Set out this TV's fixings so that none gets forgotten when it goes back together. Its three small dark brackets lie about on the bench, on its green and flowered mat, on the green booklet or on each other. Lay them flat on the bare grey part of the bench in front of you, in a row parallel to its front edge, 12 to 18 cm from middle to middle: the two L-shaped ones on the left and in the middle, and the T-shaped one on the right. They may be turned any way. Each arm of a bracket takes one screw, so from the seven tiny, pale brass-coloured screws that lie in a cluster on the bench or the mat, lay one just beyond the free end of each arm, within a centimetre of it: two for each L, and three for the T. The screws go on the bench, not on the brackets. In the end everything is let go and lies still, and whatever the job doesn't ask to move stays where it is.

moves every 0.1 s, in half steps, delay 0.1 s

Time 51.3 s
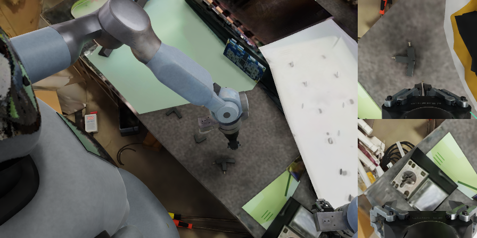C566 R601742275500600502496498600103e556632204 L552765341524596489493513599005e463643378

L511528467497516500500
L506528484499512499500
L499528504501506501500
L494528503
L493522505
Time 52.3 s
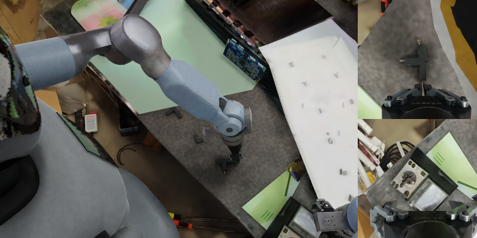C566 R601742275500600502496498600103e556632204 L554774334523596485504515599005e469647370

L497502503
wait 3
L499500501500500500514
L499500501500500500507
hold
hold
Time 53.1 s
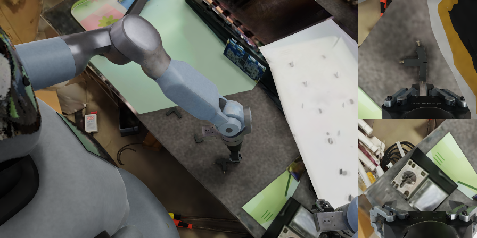C566 R601742275500600502496498600103e556632204 L554774334523596485504514599013e469647371

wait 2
L501486501
L501470501
L491456524503486500500
L481450545504474501500
L462460574503468503500
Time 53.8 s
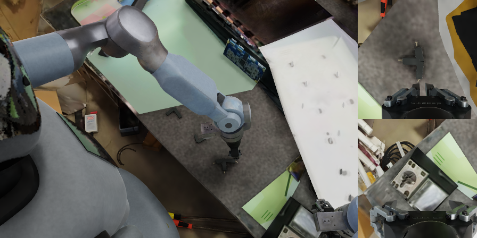C566 R601742275500600502496498600103e556632204 L552769339523597489497512599012e465645375

L453470593504466501500
L442484610506464503500
L441490609504464504500
L444496608506464503500
L445502613506464503500
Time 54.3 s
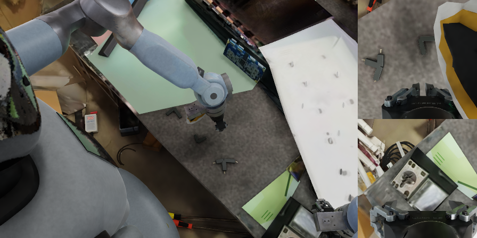C566 R601742275500600502496498600103e556632204 L538764365522598501465507593012e450642388

L448512601504468504500
L451518591504468504500
L462522571504472501500
L470526559504476501500
L480526533501482501500
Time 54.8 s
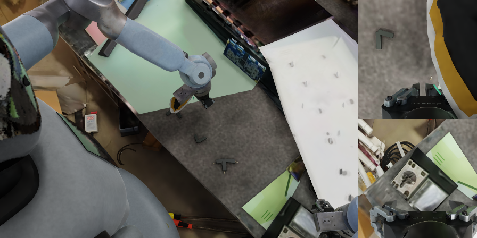C566 R601742275500600502496498600103e556632204 L526768388518598511441502581012e440642393

L491524519501488501500
L497514506501494501500
L501504499
L504500496
L503500497
